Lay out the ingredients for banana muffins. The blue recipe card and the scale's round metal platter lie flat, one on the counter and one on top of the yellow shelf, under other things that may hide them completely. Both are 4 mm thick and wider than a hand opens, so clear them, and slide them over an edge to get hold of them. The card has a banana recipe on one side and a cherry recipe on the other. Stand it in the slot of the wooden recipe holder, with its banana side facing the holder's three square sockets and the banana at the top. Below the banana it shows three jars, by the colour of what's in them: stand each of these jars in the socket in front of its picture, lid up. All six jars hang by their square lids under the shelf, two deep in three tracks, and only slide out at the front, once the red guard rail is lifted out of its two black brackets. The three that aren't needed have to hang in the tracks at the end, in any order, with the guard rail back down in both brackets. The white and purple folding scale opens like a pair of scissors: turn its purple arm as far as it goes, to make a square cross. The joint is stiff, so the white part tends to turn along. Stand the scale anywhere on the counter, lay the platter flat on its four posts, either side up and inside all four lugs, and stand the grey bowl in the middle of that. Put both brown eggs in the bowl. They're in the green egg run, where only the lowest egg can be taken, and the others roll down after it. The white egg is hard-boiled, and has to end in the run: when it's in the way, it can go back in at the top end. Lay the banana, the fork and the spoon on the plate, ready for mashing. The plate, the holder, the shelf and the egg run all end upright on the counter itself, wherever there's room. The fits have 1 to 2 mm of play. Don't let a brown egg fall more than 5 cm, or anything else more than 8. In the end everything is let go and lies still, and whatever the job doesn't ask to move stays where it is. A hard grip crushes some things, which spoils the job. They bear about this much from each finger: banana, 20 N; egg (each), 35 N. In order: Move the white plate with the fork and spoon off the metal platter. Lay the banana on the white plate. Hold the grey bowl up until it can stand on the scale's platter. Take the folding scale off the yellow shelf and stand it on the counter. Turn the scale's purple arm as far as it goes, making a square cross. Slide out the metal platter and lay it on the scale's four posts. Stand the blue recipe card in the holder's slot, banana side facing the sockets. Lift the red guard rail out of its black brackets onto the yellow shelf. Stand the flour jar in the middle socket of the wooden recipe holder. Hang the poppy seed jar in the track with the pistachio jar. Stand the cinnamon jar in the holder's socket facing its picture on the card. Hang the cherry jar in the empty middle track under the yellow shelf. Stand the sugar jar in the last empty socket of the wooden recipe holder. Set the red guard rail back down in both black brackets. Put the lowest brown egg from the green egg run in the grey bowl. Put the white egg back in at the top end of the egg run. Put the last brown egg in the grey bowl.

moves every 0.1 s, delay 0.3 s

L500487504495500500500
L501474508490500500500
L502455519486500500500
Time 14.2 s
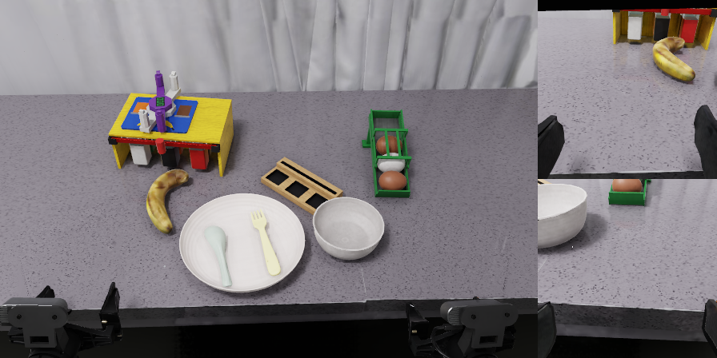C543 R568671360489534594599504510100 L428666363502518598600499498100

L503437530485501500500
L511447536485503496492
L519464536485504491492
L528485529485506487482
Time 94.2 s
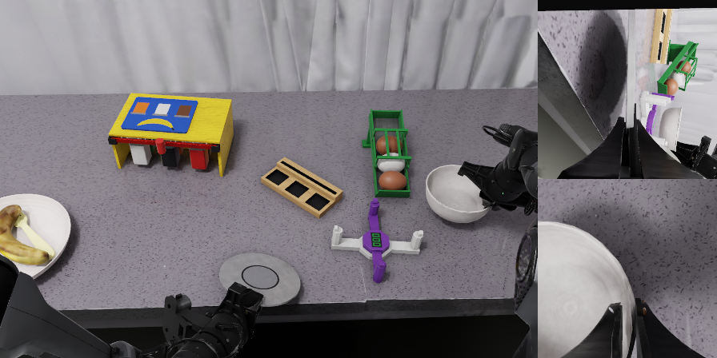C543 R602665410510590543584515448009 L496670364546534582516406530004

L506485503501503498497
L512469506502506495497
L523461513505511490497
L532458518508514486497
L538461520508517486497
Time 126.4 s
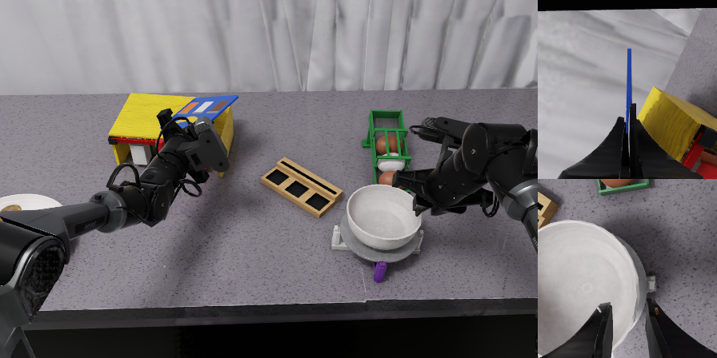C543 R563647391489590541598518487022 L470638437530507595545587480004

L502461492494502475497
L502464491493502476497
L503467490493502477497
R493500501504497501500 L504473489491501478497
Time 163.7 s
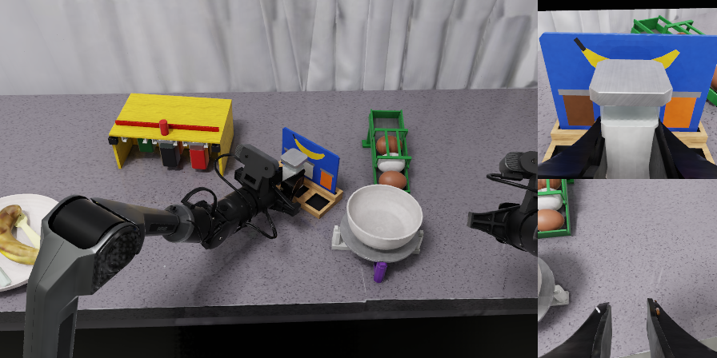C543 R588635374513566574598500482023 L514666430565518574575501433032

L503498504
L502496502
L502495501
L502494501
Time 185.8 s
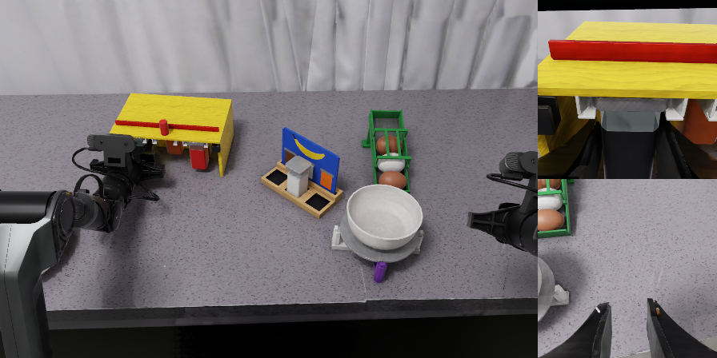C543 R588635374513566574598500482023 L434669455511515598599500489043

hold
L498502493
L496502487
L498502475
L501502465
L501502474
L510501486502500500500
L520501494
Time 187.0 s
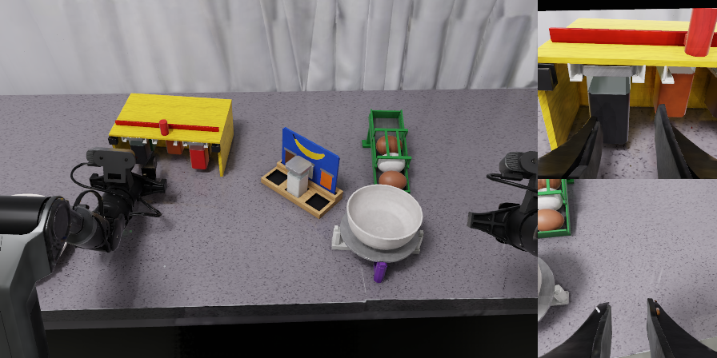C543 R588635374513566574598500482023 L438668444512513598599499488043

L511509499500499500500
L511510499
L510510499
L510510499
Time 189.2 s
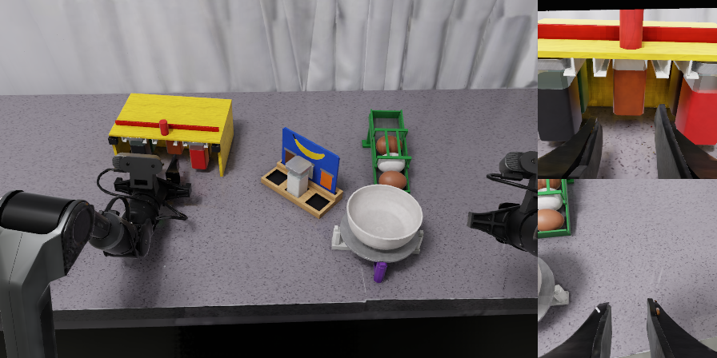C543 R588635374513566574598500482023 L448669444511509599599500489043

L497501520
L497501520
L497501519
L496500513
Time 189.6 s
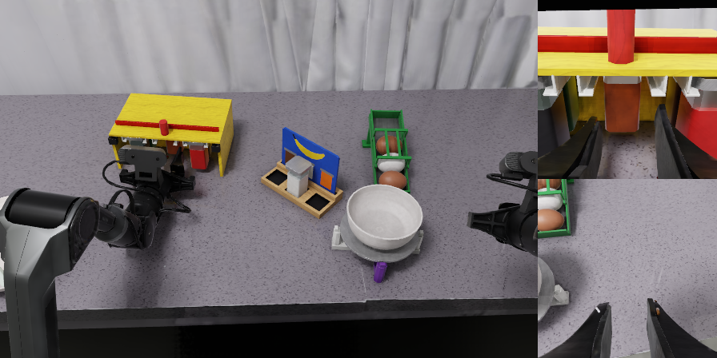C543 R588635374513566574598500482023 L450669450513508599599501487043

L496499512
L496498511
L496498511
L495498510
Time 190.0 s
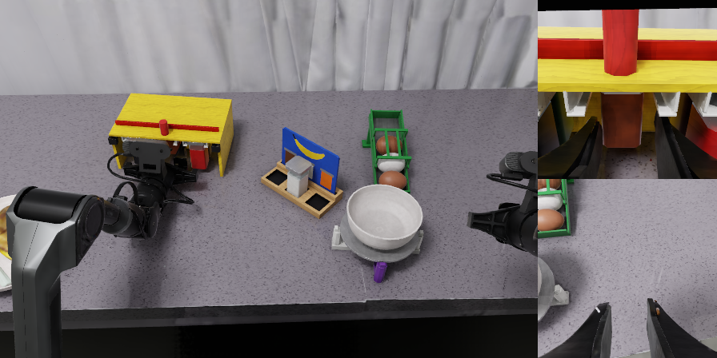C543 R588635374513566574598500482023 L450669455513509599599501487043

L495497510
L495497508
L496497508
L495496508
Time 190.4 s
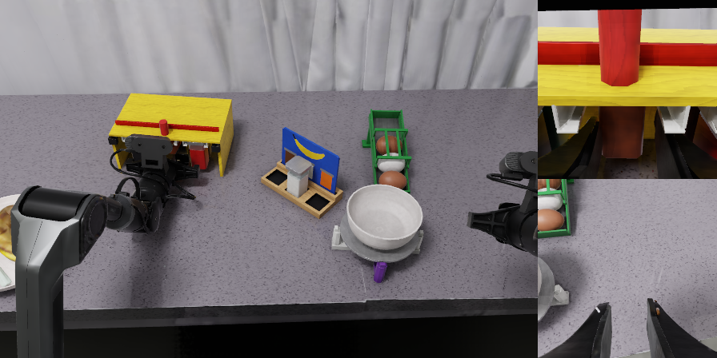C543 R588635374513566574598500482023 L451670458513509599599500487043

L495496507
L495496504
L495496502
L495496502
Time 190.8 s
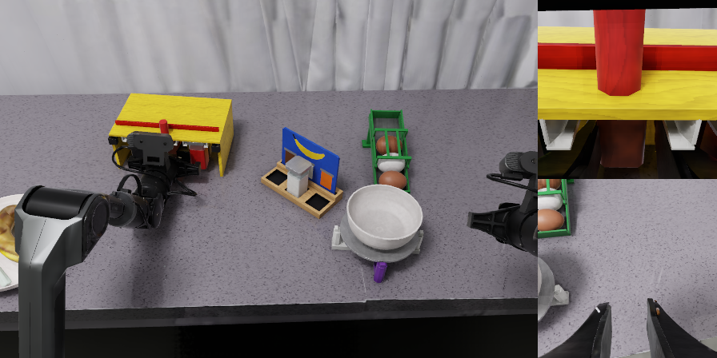C543 R588635374513566574598500482023 L451670460513509599599500487043

L495495501
L495495501
L496495501
L497494501
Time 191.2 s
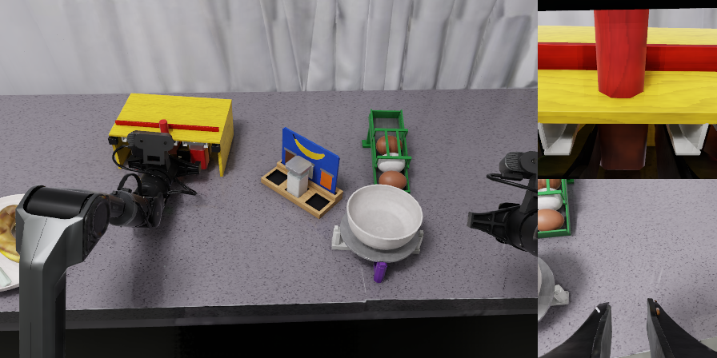C543 R588635374513566574598500482023 L451670461513510599599500487043

L498494500
L499495500
L500496500
hold
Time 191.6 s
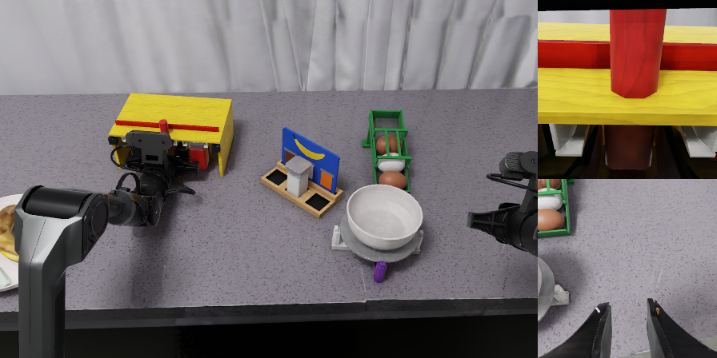C543 R588635374513566574598500482023 L450670461512511599599500488043

hold
hold
hold
L500500500500500501460
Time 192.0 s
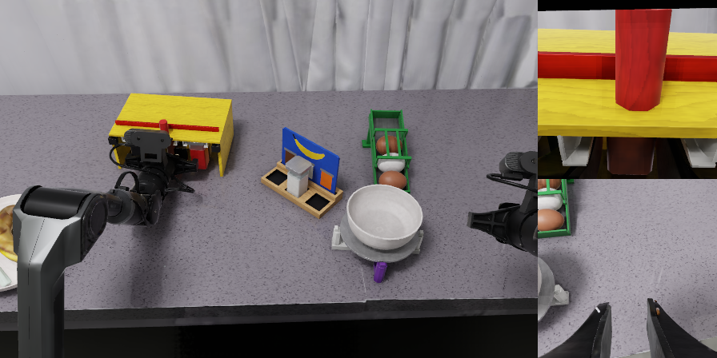C543 R588635374513566574598500482023 L450669461512510599599499488043

L500500500500500501460
L500500500500500500469
L500500500500499500469
L500500500500500500469
L500501495
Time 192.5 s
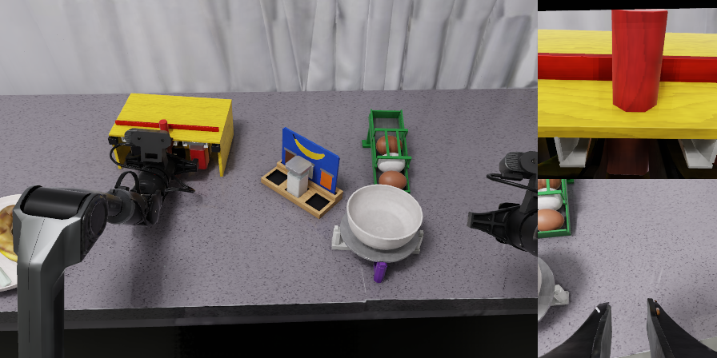C543 R588635374513566574598500482023 L450669461512510599599500488032

L500502491
L500503485
L498503481
L498503479
L498503478
L498503478
L498503479
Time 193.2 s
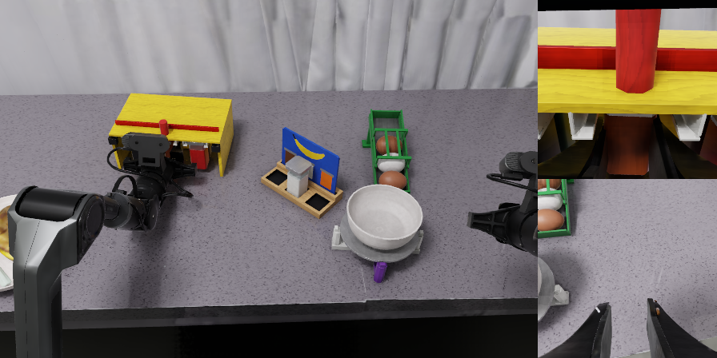C543 R588635374513566574598500482023 L449669456512510599599500488032

L498503479
L498503479
L498504478
L499504479
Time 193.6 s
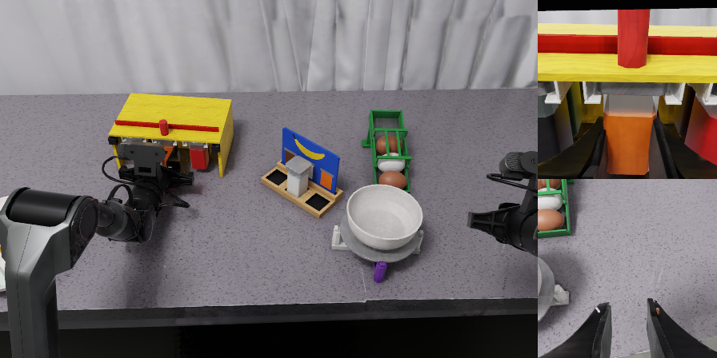C543 R588635374513566574598500482023 L448669450512510599599500487032

L498503475
L498503471
L512498471500504500490
L527491475501508500490
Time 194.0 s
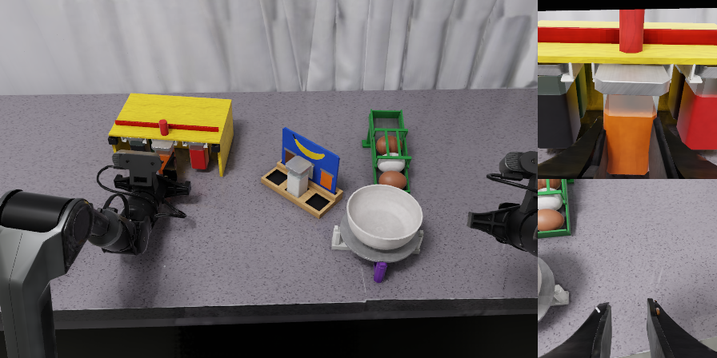C543 R588635374513566574598500482023 L447669443512510599599500487032

L535487479501510500490
L537488483501511500490
L537491486500511500490
L537492487499511500490
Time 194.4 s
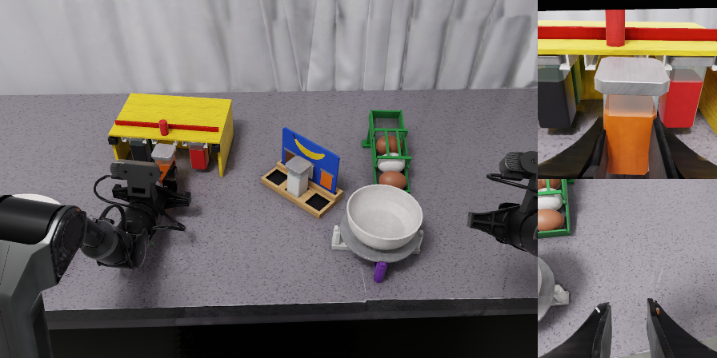C543 R588635374513566574598500482023 L452666435517510598598500483032

L538492488499511500490
L540491487499511500490
L543488487500512499490
L545486487500513499490
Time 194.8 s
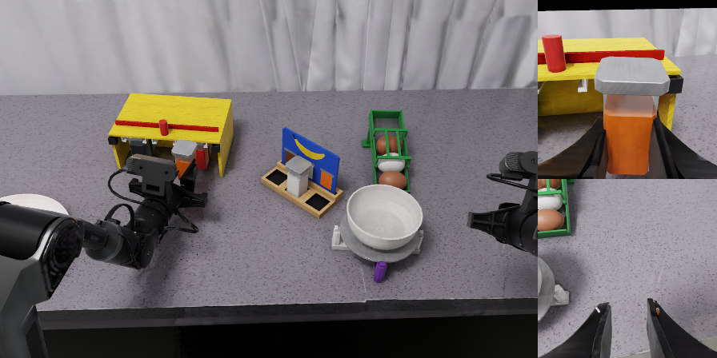C543 R588635374513566574598500482023 L463661431528510595596501471032

L535490491501510499490
L536493491500510500490
L539496490500510499490
L545496487500511499490
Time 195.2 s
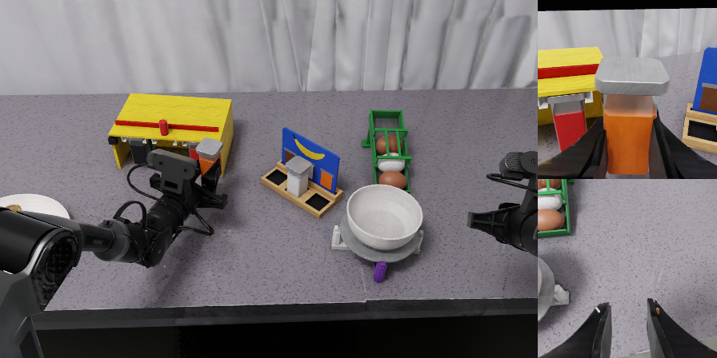C543 R588635374513566574598500482023 L476657427540510591591501460032

L536497490500509499490
L537501490500508498490
L539505490500508497490
L545508489501508497490
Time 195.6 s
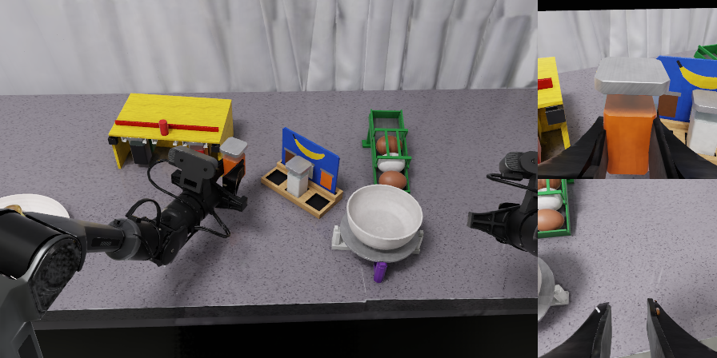C543 R588635374513566574598500482023 L487654423549509587587501450032

L545513489500508497490
L543517489500507498490
L542519488500507499490
L533516491501505499490
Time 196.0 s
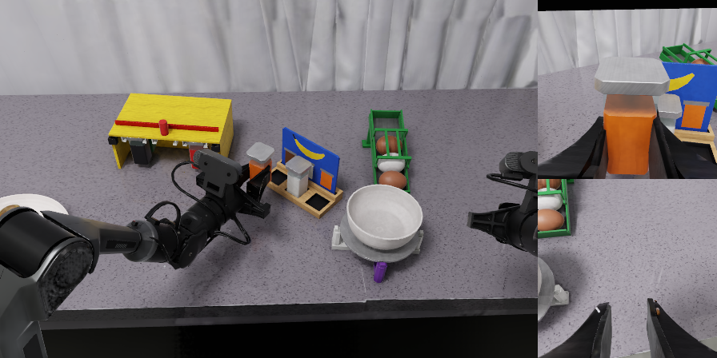C543 R588635374513566574598500482023 L498655420556509582583500443032

L531512498501505499490
L530508504501504499490
L529507506501504499490
L526508504500504500490
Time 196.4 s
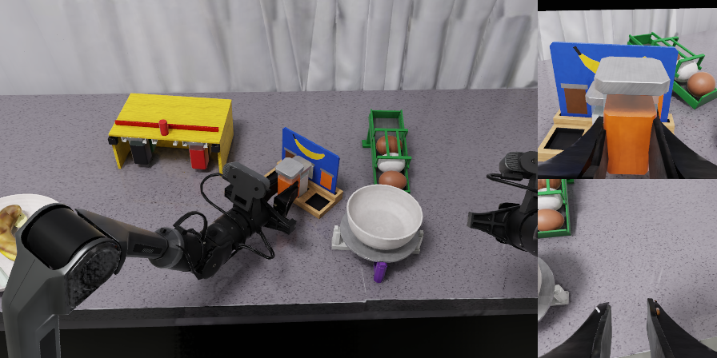C543 R588635374513566574598500482023 L511661417563510577578500437032

L522509503500503501490
L518507501500503501490
L514506502
L511506503
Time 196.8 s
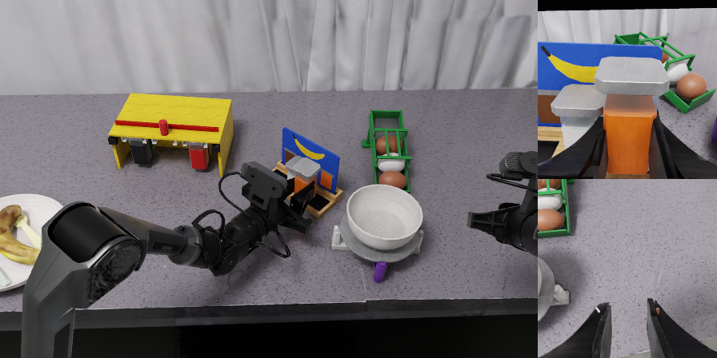C543 R588635374513566574598500482023 L518663419565510575576500435032

L510506504
L509506504
L508505505
L507504504
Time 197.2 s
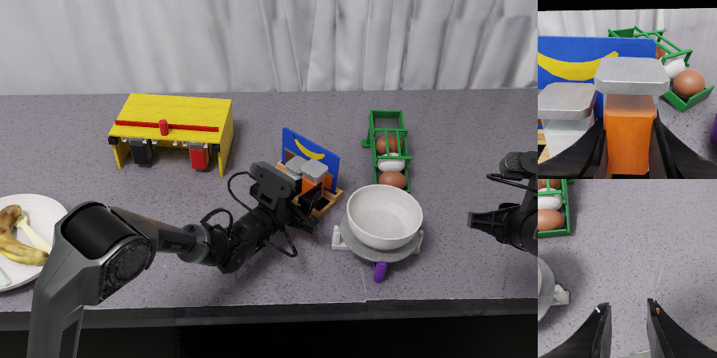C543 R588635374513566574598500482023 L521665421566511575575500434032

L505502503
L504501501
L503500501
L502499500
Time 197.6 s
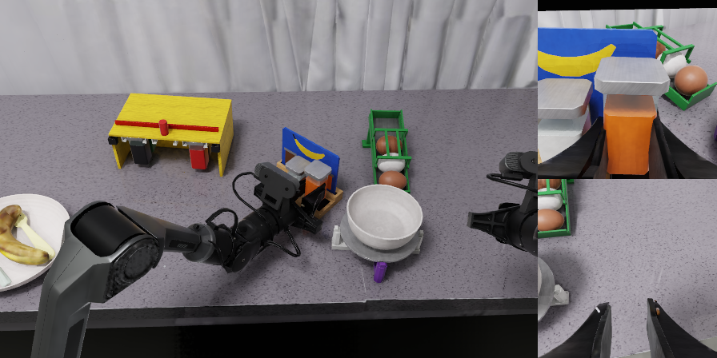C543 R588635374513566574598500482023 L523667422566511574575501433032

L502499500
L502499500
L502499500
L502498500
L501497500
L501497500
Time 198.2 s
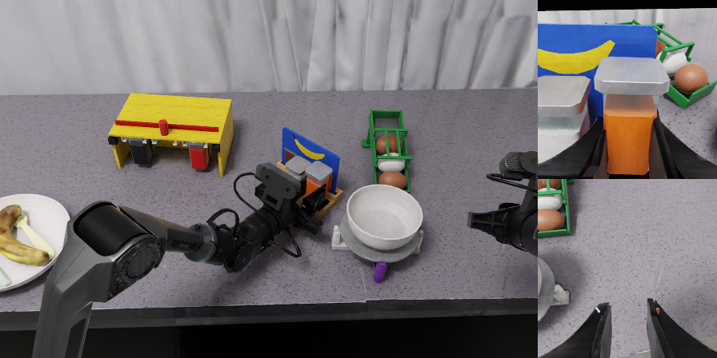C543 R588635374513566574598500482023 L523667422566511574575501433032

L501498499
hold
hold
hold
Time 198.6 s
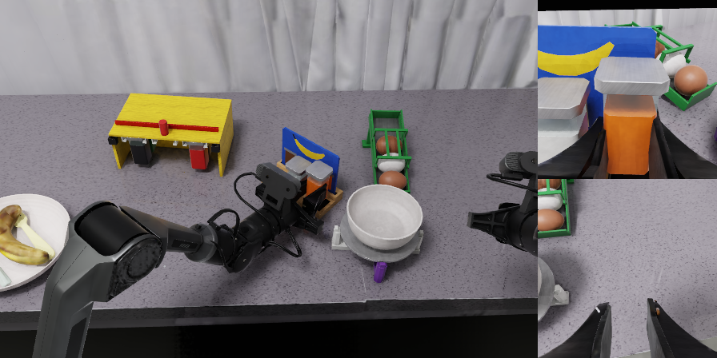C543 R588635374513566574598500482023 L523667422566510574574500433032

hold
L502502498
L504504497499501500490
L503505497
L502505498
L501505499498500501490
L501504499
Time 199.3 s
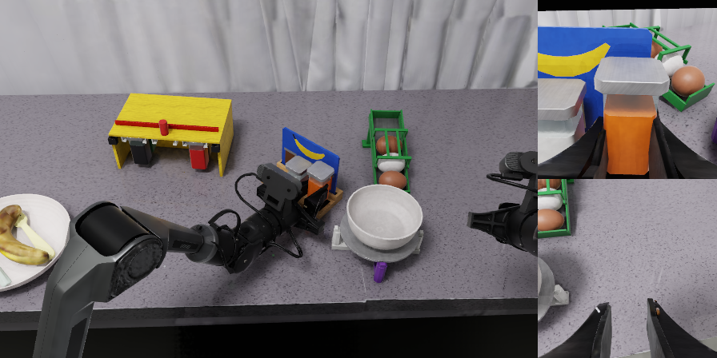C543 R588635374513566574598500482023 L524667421567510574574500433032

L500504500
L500504500
L500503500
L500504500
L500505500
L500505500
L500506500
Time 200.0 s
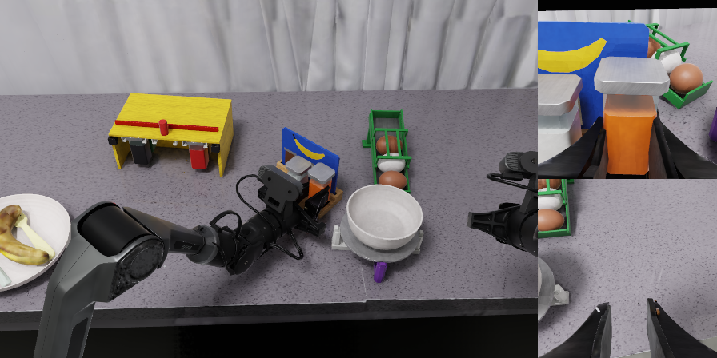C543 R588635374513566574598500482023 L524668421567511573574500433032

L500506500
L500505500
L500505500
L500506500
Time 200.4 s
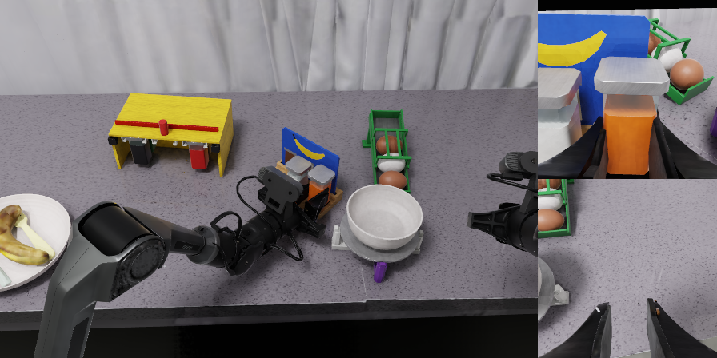C543 R588635374513566574598500482023 L524669421567512573574500433032

L500506500
L500506500
L500505500
L500505499
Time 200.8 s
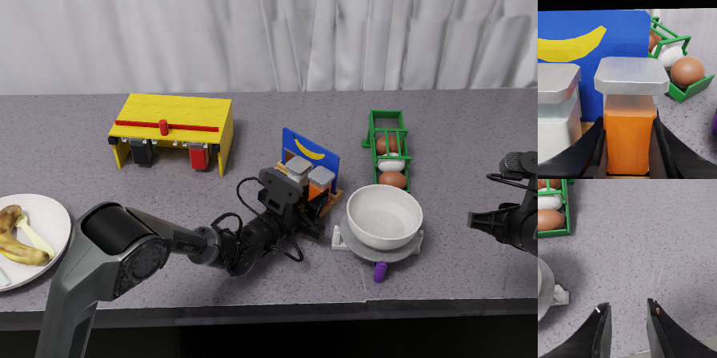C543 R588635374513566574598500482023 L524670421567511573574500433032

L500505499
L500505499
L500505499
L500505499
L500504499
L500504499
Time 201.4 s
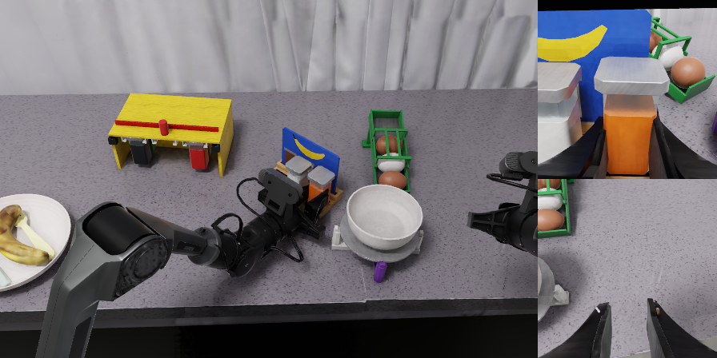C543 R588635374513566574598500482023 L524670422567511574574500433032

hold
hold
hold
hold
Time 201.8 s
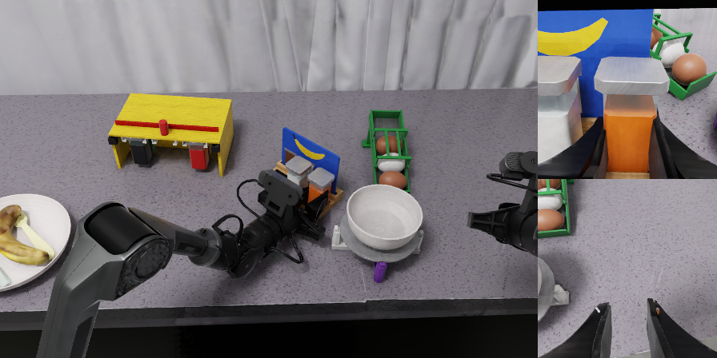C543 R588635374513566574598500482023 L524671422567511574574500433032

L500500499
L500499499500500500507
hold
L500499499500500500514
L500499499500500500510
hold
L497499502
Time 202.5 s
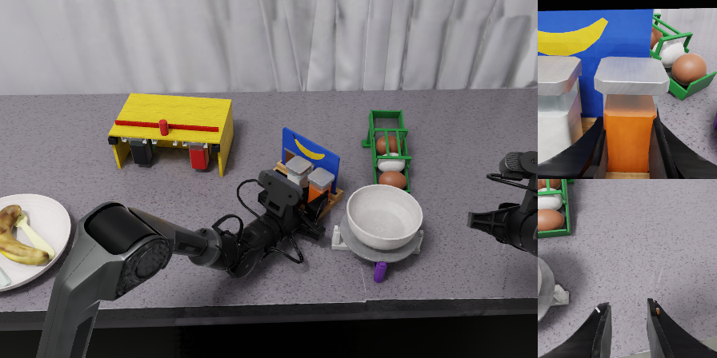C543 R588635374513566574598500482023 L524671421567511573574500433035

L492500496
L486500490
L473500489500497500500
L463498492501494499500
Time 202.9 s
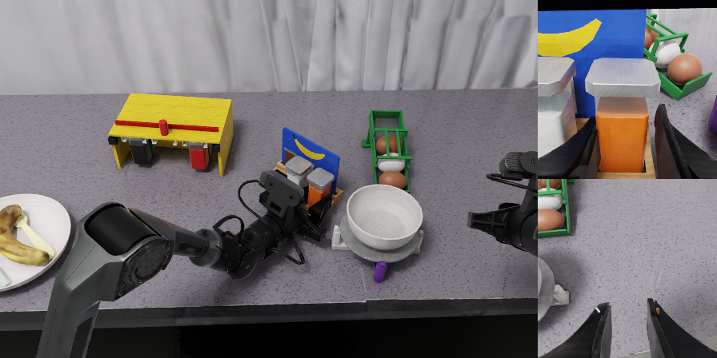C543 R588635374513566574598500482023 L525671421567512573574500432043

L463497496501493499500
L460499509500490500500
L459501518499487501500
L456503524498486502500
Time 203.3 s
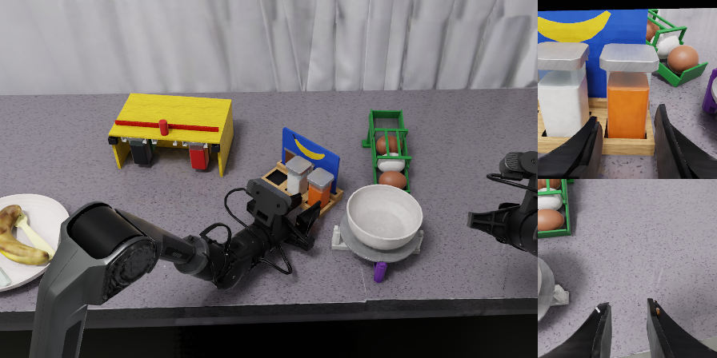C543 R588635374513566574598500482023 L518671415566513574575499434043

L465505519498488502500
L465506519498489502500
L462506520498488502500
L458506522498487502500
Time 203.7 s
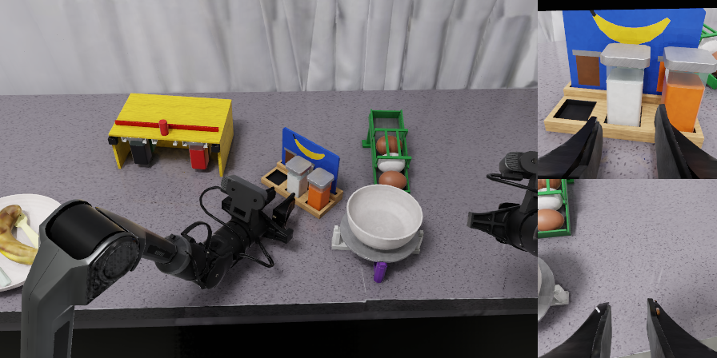C543 R588635374513566574598500482023 L505670420556513582582499443043

L466506518498489502500
L466506518498489502500
L463505520499488502500
L459504522499487502500
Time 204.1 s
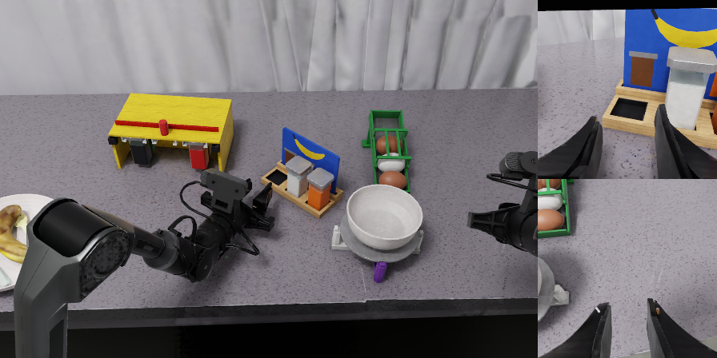C543 R588635374513566574598500482023 L494669425546514588589499454043

L466504518499489502500
L467504518499489501500
L467503519499490501500
L468503518499490501500
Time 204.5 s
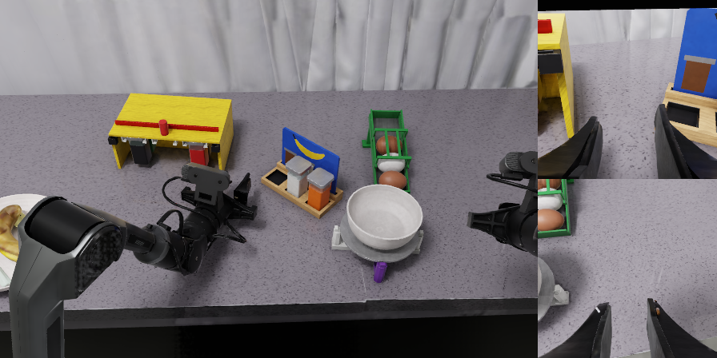C543 R588635374513566574598500482023 L482669432532514593594499467043

L470502518499491501500
L478503514500493501500
L482503512500494501500
L485503511500495501500
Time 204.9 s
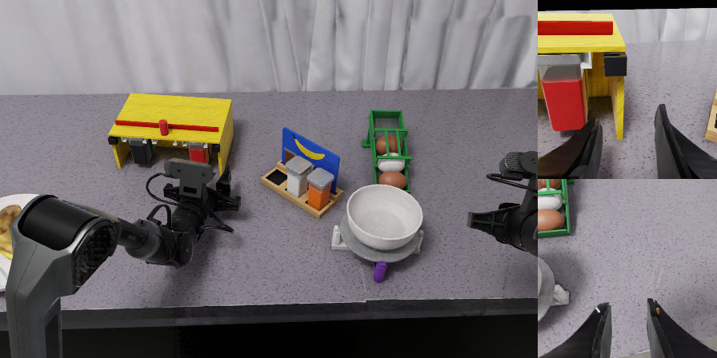C543 R588635374513566574598500482023 L473669436523515596597499477043

L486503511500496501500
L488504510500496501500
L489506509499497501500
L489506509499497502500
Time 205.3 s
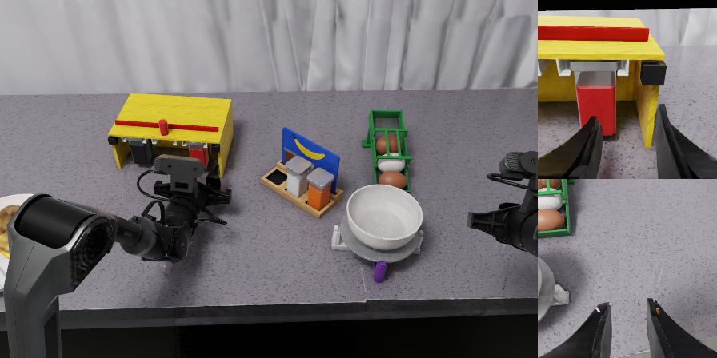C543 R588635374513566574598500482023 L469668438518514597598499482043

L489507509499497502500
L491508508499497502500
L493508507
L496508506
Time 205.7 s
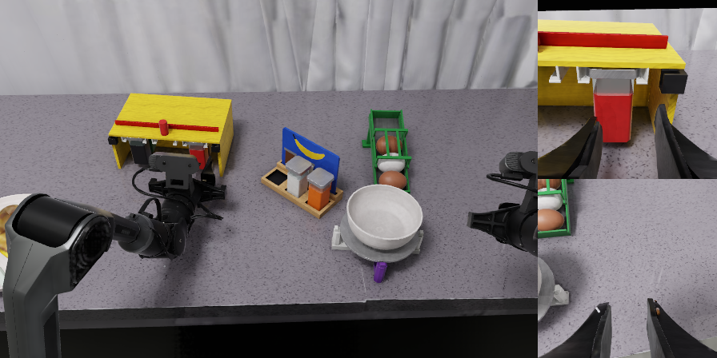C543 R588635374513566574598500482023 L466667439515514598599499485043

L497507505
L497508505
L498508505
L498506503
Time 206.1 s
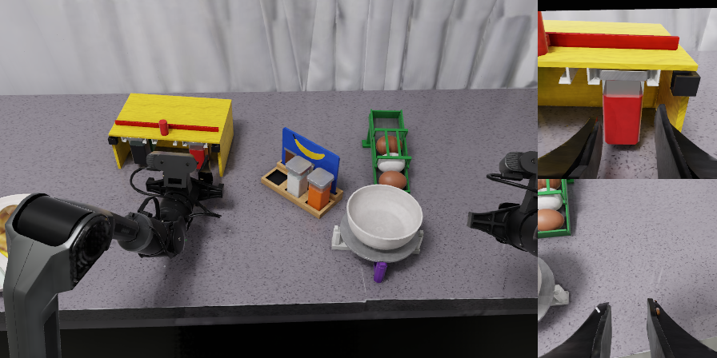C543 R588635374513566574598500482023 L464667440513514598599499487043

L499503502
hold
hold
hold
